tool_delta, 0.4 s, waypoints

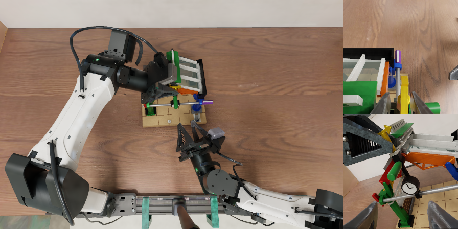R 49 586 168, -36 -1 93, 81 49 32, 46. L 9 539 266, 84 54 2, 6 -5 -100, 20. Camera 784, 0 94 33, 100 0 0

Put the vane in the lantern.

R499491493505499502500 L499504471500501501499
